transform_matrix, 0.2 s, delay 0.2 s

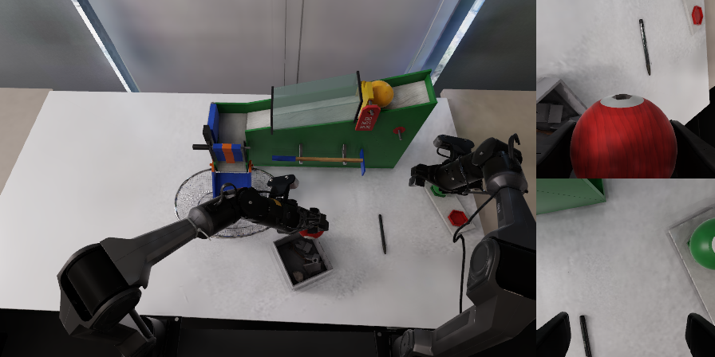R 388 -373 130, 21 13 -97, -11 -98 -15, 82. L 250 -68 166, 10 -67 -73, -18 -74 65, 65. Camera 3 0 875, 46 5 -89, 6 -100 -2
right matrix: 0.972 -0.110 0.208 0.388 -0.139 -0.982 0.128 -0.373 0.190 -0.153 -0.970 0.130; gripper: 0.082
left matrix: 0.979 -0.177 0.100 0.250 -0.065 -0.738 -0.671 -0.068 0.192 0.651 -0.734 0.166; gripper: 0.065

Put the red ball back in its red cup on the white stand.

right matrix: 0.975 0.022 0.222 0.365 -0.034 -0.969 0.246 -0.316 0.220 -0.247 -0.944 0.148; gripper: 0.083
left matrix: 0.998 0.021 0.054 0.251 0.052 -0.717 -0.695 -0.067 0.024 0.697 -0.717 0.160; gripper: 0.054
